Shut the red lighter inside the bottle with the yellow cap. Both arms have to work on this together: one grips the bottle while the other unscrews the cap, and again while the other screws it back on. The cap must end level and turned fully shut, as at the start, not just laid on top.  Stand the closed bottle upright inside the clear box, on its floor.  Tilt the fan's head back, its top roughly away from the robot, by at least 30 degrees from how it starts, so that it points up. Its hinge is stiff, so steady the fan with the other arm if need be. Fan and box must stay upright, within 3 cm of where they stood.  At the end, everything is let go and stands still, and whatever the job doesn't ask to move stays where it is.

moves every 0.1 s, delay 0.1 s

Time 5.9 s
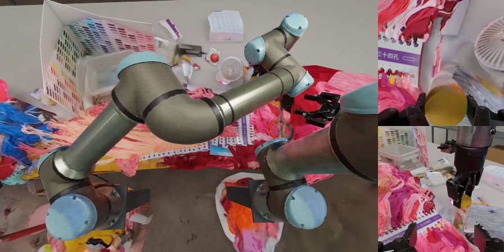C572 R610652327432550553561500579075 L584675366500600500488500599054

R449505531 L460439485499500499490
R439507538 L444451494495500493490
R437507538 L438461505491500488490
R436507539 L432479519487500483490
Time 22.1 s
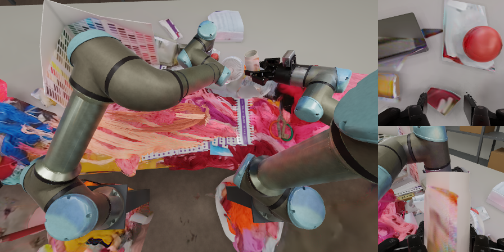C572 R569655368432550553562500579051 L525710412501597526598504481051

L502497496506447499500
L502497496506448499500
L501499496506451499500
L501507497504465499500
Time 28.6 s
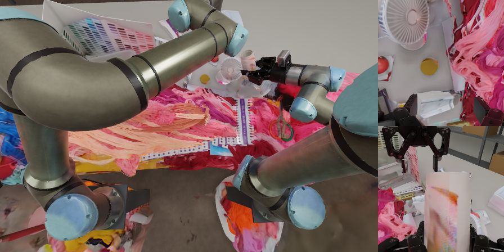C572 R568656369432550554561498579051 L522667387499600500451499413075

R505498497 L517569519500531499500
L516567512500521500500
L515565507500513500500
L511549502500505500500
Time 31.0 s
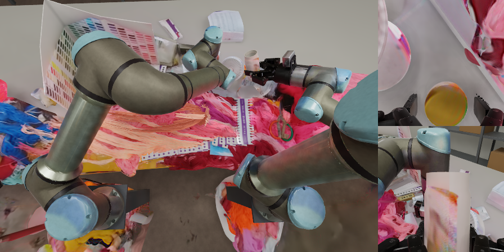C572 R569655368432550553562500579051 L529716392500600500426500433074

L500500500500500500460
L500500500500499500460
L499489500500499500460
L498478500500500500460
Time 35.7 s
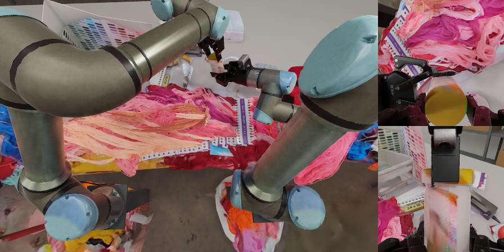C572 R536668374432550554562500579052 L533652376539587469453548574054

L500501500523550482490
L500501500523549482490
L500501500514531489490
L500501500506513495490
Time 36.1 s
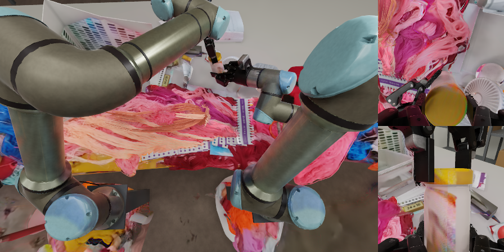C572 R536668374432550554562500578051 L533653376539587469514527595054

R499500500500500500460
R500500500500500500460
R499500500500499500460
hold
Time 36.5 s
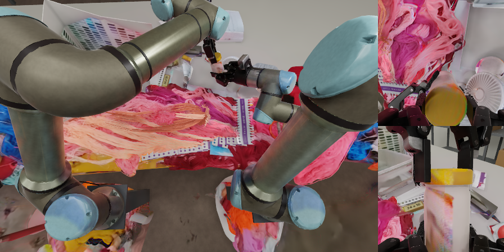C572 R536668374432550553562500579050 L533653376540587469514527595053

hold
hold
hold
R500500500501500500525
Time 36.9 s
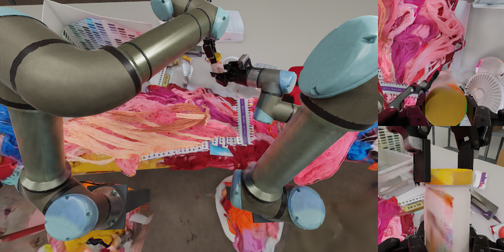C572 R535668374432550553562500579050 L532653376540587469514527595053

R500500500501500500525 L500500500499500501490
R505496496501500500525 L488496500503500506490
R510493492499500500517 L475492500508500510490
R519484486 L453484499515500517490
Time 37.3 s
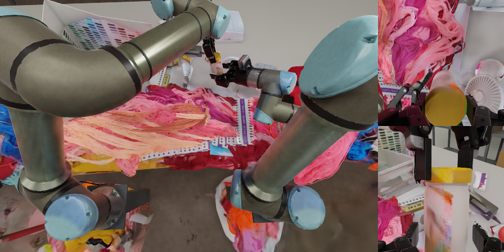C572 R537667373432550553561500579075 L529652376534590472512525596053

R523480482 L440479499518500522490
R531477485495499499500 L429478498518500523490
R536476490489498497500 L426481497515500520490
R534481505482497495500 L424487497511500513490
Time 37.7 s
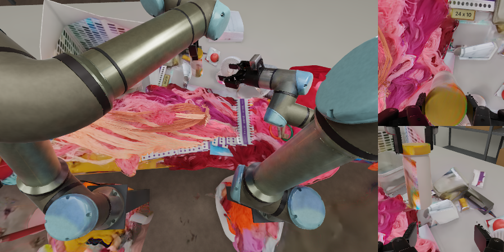C572 R547659368431554548560505580075 L505645375508599493508506599053

R529488515477496494500 L423490497508500510490
R525494524474495494500 L423496497504500505490
R524493523474495494500 L424498496
R524495523474495494500 L423501497
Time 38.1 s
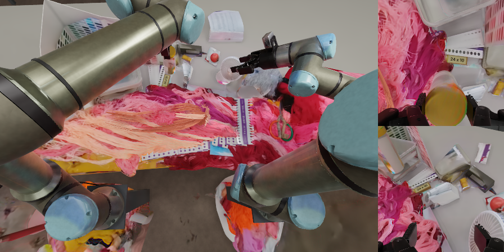C572 R557655374434571525557525578075 L477643374500600500508500600053

R524495522474495494500 L424500496
R526497524474495494500 L423501499
R527500526474496494500 L424501500
R528512528480497495500 L424502506
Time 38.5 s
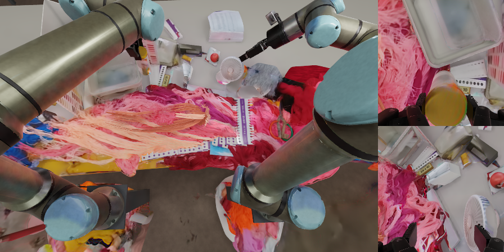C572 R566654383440580495555546569075 L449643373500600500508500600053

R528523530487498497500 L425502510
R523529526494499499500 L427507517
R520528522 L429512521
R514522514 L451537516
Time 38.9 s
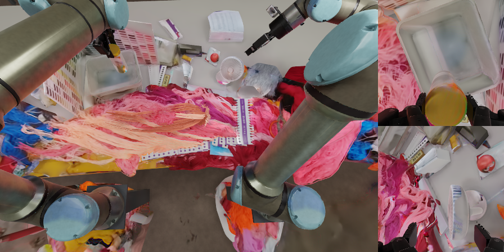C572 R574662392442580485555553564075 L422646378500600500508500600053

R512517512 L472558509
R507509507 L492569502
R504504503 L495563501
R501501501 L498547499
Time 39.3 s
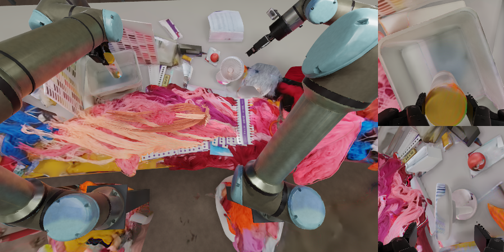C572 R577666395442580485555553564075 L415667381500600500508500600053

L499533499
L499519499
L499515500
L499508499
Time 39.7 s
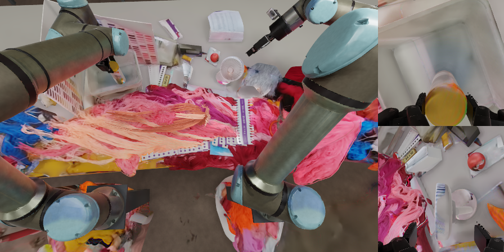C572 R577666395442580485555553564075 L415676381500600500508500600053

L499504499
hold
hold
hold
R494509497 L499500499500500500521
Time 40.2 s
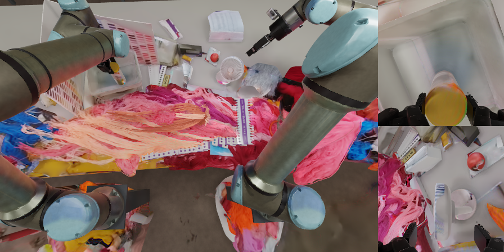C572 R577666396442580485555553565075 L415677381500600500508500600053

R488519495 L500500499500499500522
R479530492 L500489500500500500522
R475533492 L500477501500500500516
R478528493 L502462500
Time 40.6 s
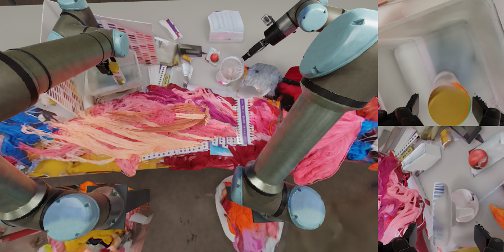C572 R571675393442580485556552565075 L415674380500600499508501600075

R483521495 L504456497
R492510497 L510451489
R495504498 L515449484
L515458484
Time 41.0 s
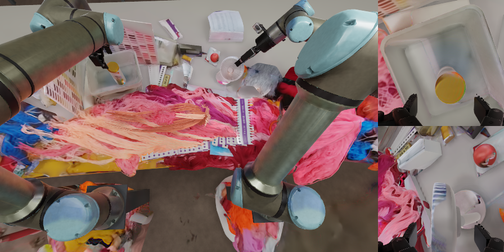C572 R568680392442580485556552565075 L418658376500600499508501600075

L511469488
L506484494
L503492498
L501498501
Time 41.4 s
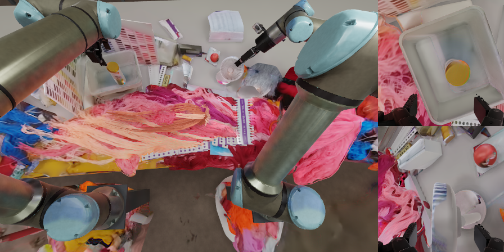C572 R567680392442580485556553564075 L420650373500600499508501600075

L500499501
L500499501
L501499501
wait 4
R500500500500499500460
R500500500500498500460
R501500501500499500460
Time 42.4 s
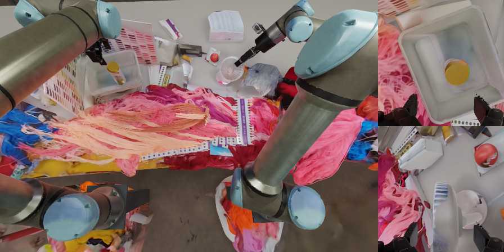C572 R567680392442580484555553565056 L420650373500600500508500600075

R501502500499501500460
R501502500500501500461
R500501500500500500464
R500502500500499500464
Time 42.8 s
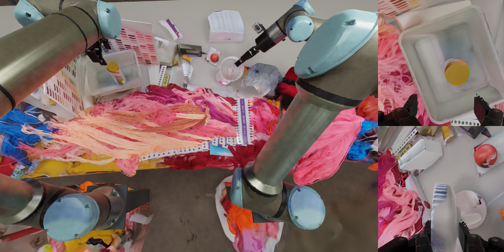C572 R567680392442580485555553565037 L420650373500600500508500600075

R500502500500499500464
R500503500
R500503500
R500503500
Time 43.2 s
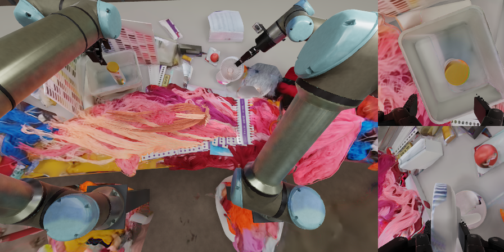C572 R567680392442580485555552565037 L420650373500600500508500600075

R500503500
R500503500
R500503500
R500503500
R500503499
R500503499
R500503500
R500503500
R500503500
R500503499
R500503500
R500503500
R500502500498500502490
R501502501497500503490
R501502501494500505490
R502502502493500505490
R502502502492500506490
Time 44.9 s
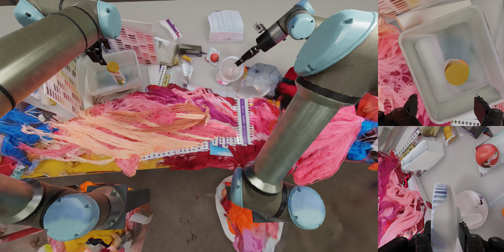C572 R568680393438576480552559562037 L420650373500600500508500600075

R503502502492500507490
R503502503491500508490
R503502503491499508490
R503503503491499508490
